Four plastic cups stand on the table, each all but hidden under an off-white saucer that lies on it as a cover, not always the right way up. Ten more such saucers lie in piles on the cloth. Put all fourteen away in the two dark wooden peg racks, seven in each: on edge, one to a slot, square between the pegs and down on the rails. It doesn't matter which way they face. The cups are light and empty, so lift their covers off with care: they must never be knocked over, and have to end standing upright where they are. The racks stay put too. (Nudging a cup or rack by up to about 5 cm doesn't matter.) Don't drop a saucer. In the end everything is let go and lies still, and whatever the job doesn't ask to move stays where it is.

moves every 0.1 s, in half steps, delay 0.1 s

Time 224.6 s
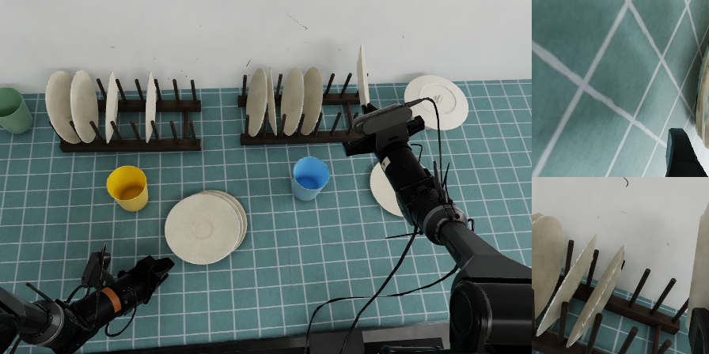C565 R559674368480533592593476528003 L467722302555560558540420545026

R475490531497490530498 L513498527508498500500
R481490527497492526498 L515494523508500500500
R485492523497492522498 L515494521506500498500
R487492523495494520498 L515494521
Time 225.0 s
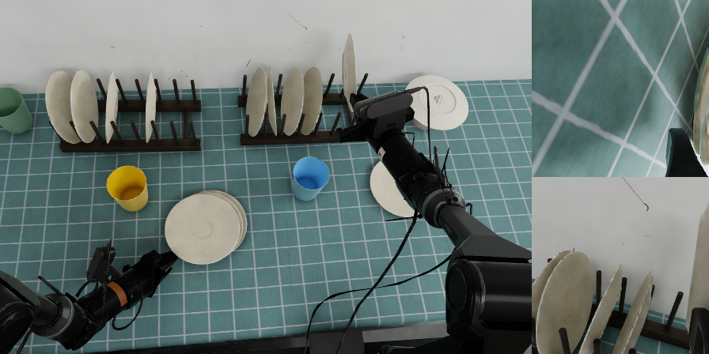C565 R554673373470530590594493534003 L468722306554559560540419543026

R489492520497494518498 L513494517
R493494516497496512498 L509494512
R495496516497496512498 L509496512
R495496518497496512498 L511496513
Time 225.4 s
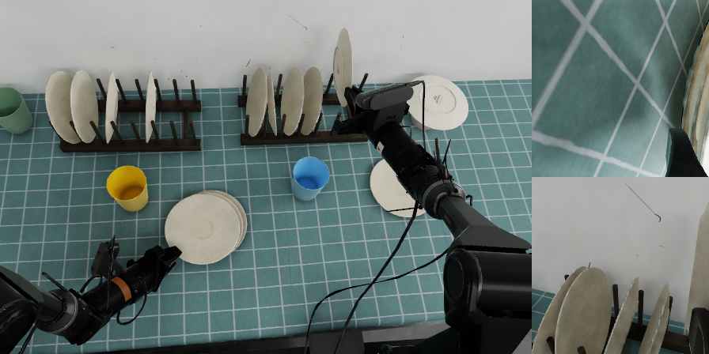C565 R551672375463529589593503537003 L470721308555557561539418542026

R493494518497496514498 L511498515
R495494516497496512498 L510498510
R500496510500498506498 L506498506
R504498508 L504500504
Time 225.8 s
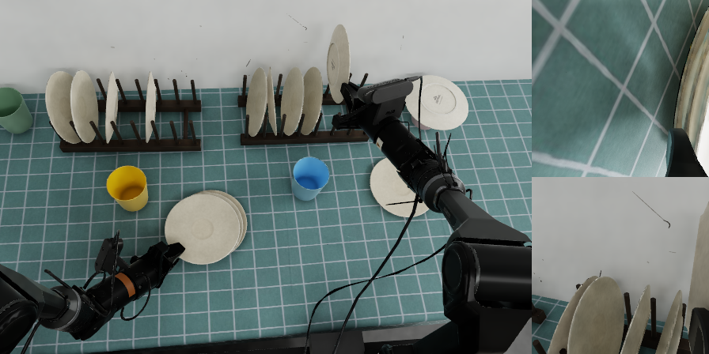C565 R550671377459527587591510540003 L471721309555557561540418542026

R506500506 L502500504
R508500506 L502498504
R508500506
R506500506
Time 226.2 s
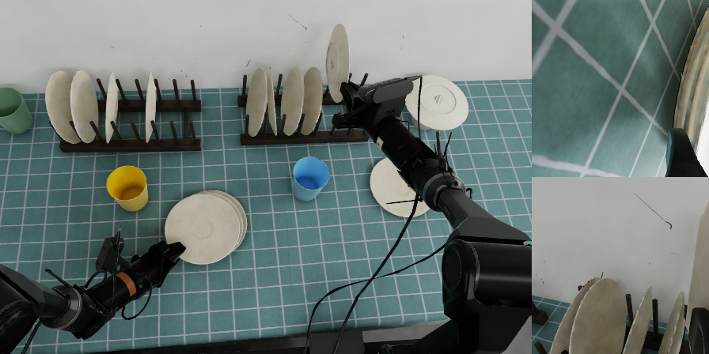C565 R550671377459527587591510540003 L472721310555558561540418542026

R502500504
hold
hold
hold
R502520504494502500498 L500498500500500500473
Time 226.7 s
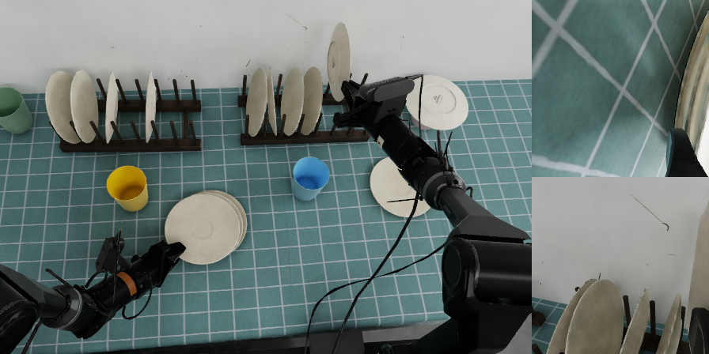C565 R550671378459527587591510539003 L472721310555558561540418542026

R504540506490502498498 L500498500500500500473
R502552506484502495498 L500498500500500500487
R500558506478502493498 L500496502
R498558506474500493498 L500484500
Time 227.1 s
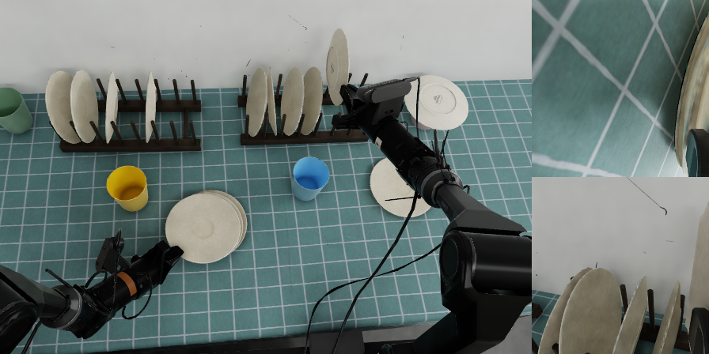C565 R551677379461533586592511538003 L471721310554558560540419542004

R498560506472500493498 L500472500
R498564504470500493498 L498458498
R500564504472502491498 L500452498
R502548502478502493498 L502462500
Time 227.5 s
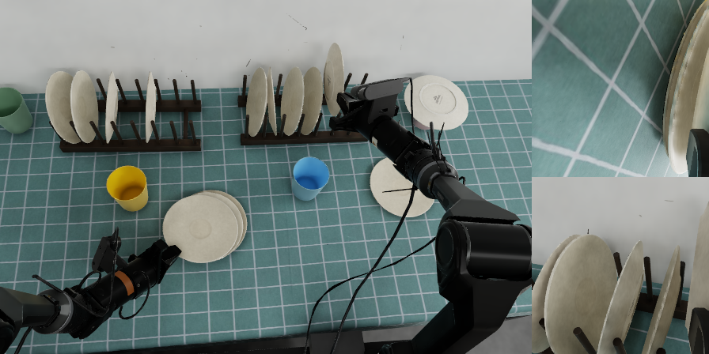C565 R551685380461544581592514537003 L470718309553559560540420544004

R500542502482502493498 L504462500
R500538502482502495498 L506460502506502498497
R500536504484502495498 L506458502506502496497
R502534502484504495498 L506462504506502496497
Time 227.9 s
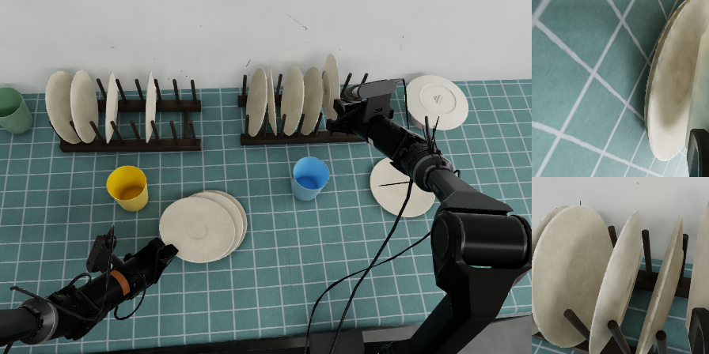C565 R551692380462553576592516535003 L470713308553560560541420544003

R502524500490504494498 L508470506506502496497
R504520500490504494498 L508478508506502496497
R504520502492502496498 L508482508506502496497
R504524502490502496498 L510484508506502496497
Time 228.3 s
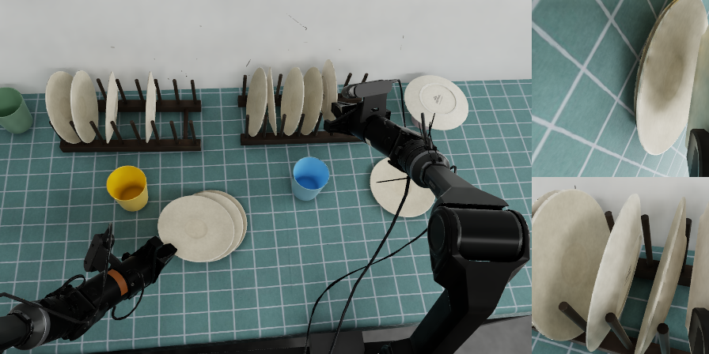C565 R551694381463557574593516534003 L469711308553560560541420545003

R504526502490502496498 L510482508506502496497
R504522500490504496498 L510482508506502496497
R506514500494504496498 L508486506506502496497
R506510500496504494498 L504492504
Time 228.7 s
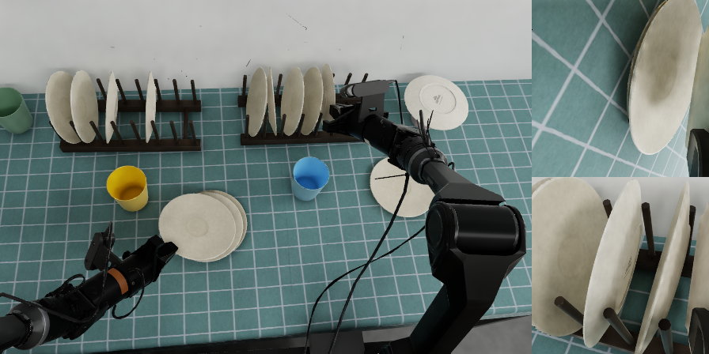C565 R550697381462560571592518534003 L470710308553559560540420544003

R506506500498504494498 L504494502
R506506500498504496498 L502496502
R508506500498504496498 L500496502
R506504500
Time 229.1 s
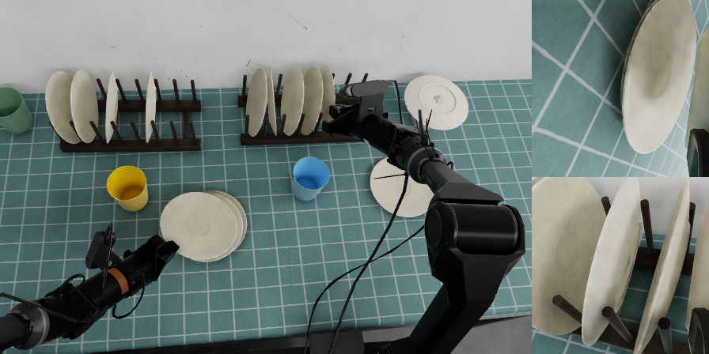C565 R551698381463560571593517533003 L471709309554558561540419542003

R504504500
R504504500
R504504500
R504504498
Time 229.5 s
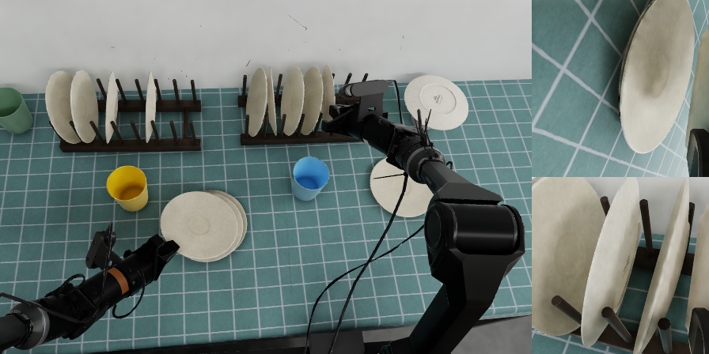C565 R550697381464561571593517533003 L471709309554558561540418542003

R504504498
R502504498
hold
R500502500500500500516 L499492514502502506497
R500500500500500500516 L499482526504504510497
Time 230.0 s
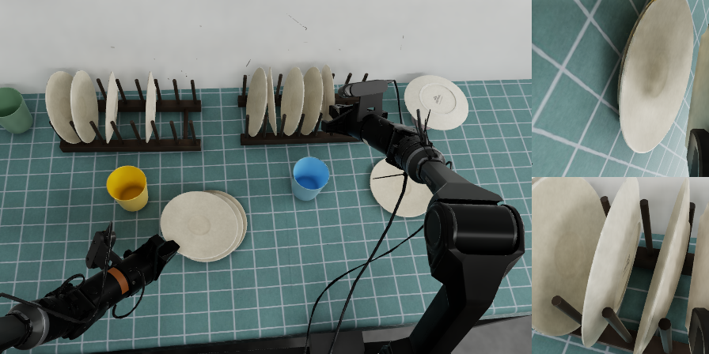C565 R550698381464561571593517533005 L471709309554558561540418542003

R500500500500500500511 L498468544505506518497
L496462554507506524497
R505486484 L491456560507506530497
R511474468 L487452561506506534497
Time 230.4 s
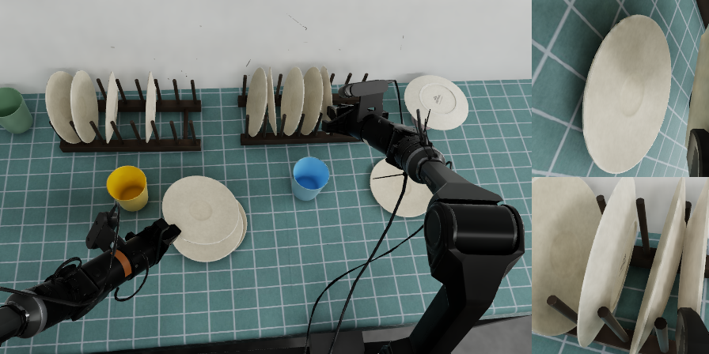C565 R551697381465561571593516532018 L471703316552559562548420537003

R511478468 L486468541505504528497
R528488457496508510500 L484466541505502528497
R539496444489514520500 L482460547507500530497
R530500453491512518500 L484468537505500524497
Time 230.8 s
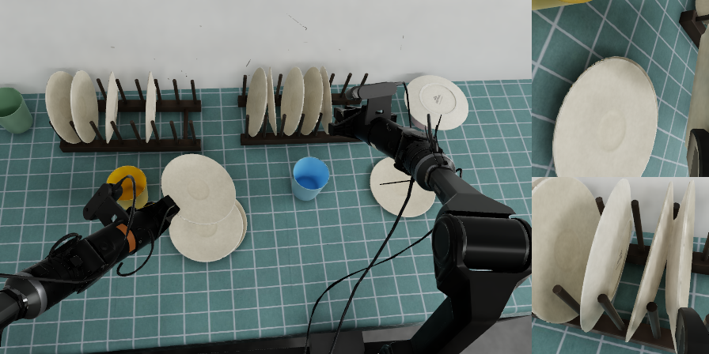C565 R554694376467561572594516530018 L470696325545563563560426531003

R534506455489518524529 L486464541507500528497
R540512450487522527529 L484462545507500532497
R549520444482530535515 L484456553508498538497
R551522444482532537500 L486456551508498538497
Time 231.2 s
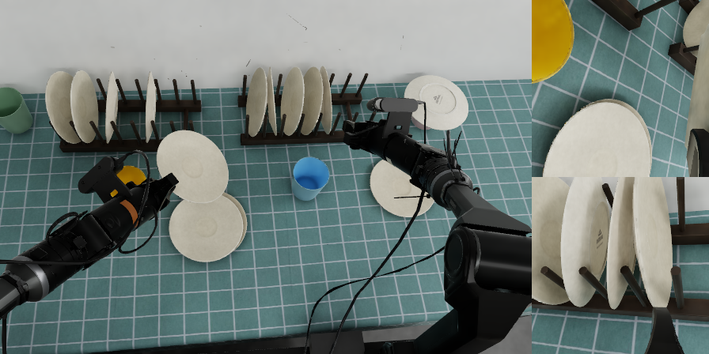C565 R562695369469562572595528517046 L468687333536565567570434527003

R546526446484534537500 L488460550508496540497
R544526446484534537500 L486462547508494540497
R544526448484534537500 L484464547508494540497
R544526448486534537500 L484464547510492538497
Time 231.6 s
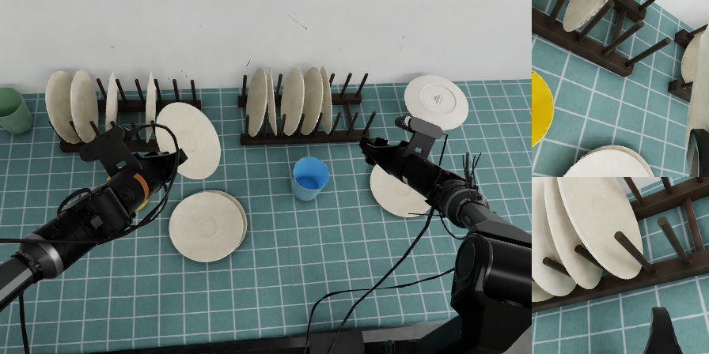C565 R572700359473564572588546492046 L467678343521566572583449523003

R542528446486534537500 L482466545510492538497
R540528446488534536500 L482468545510492540497
R540528446488536536500 L480472543510490540497
R538528446488536536500 L480476543510490542497
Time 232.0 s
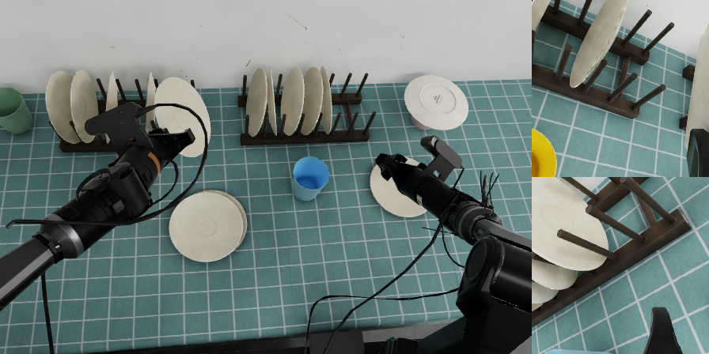C565 R580705350476565572575559471046 L466672351507563577590463522003

R536528446488536536500 L478482543508488542497
R536530446490536536500 L478486543508488542497
R534530445490538536500 L476488541508488542497
R532534445490538536500 L474490541508488542497
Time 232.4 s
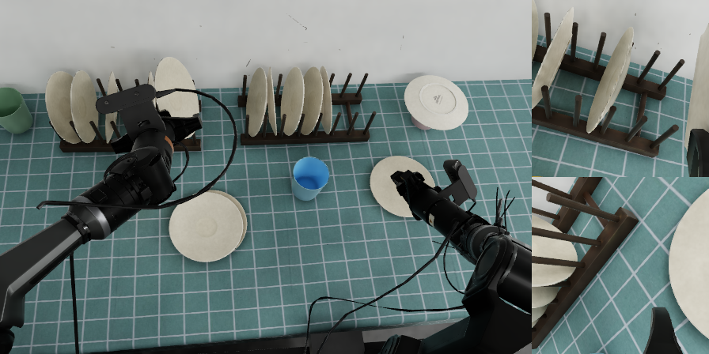C565 R587709341481566572557567453046 L465669358493559580595480523003

R531536443488538536500 L472490539508486542497
R526536447490536536500 L472490535508486540497
R516526461493526528500 L473492523507486532497
R509522466495522524500 L475492517505488528497
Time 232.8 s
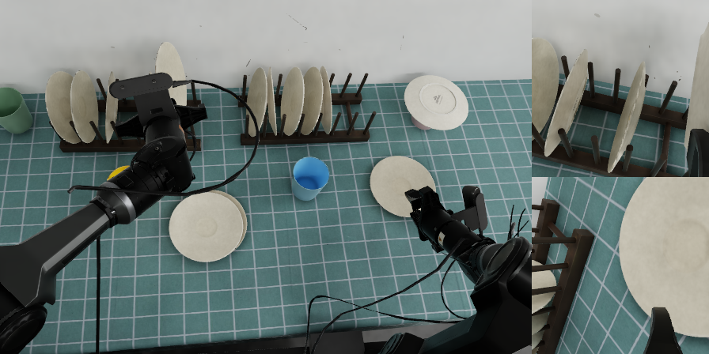C565 R592714334486568572538571440046 L463669364482554582597495525003

R507518470495520522500 L477492513505488524497
R505520470495518520500 L477492511505488522497
R503518474497516520500 L480492509505488520497
R499514480499512516500 L480490505503490518497
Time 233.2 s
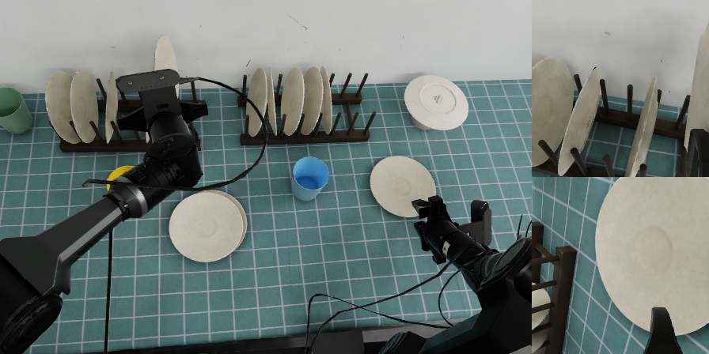C565 R596716329488570571524571434046 L462669368474550583596504527003

R497510484499510514500 L480490503503490516497
R497510486499510514500 L480490503503490516497
R497512484499512514500 L480492505503490516497
R497512482497512516500 L480492505503490518497
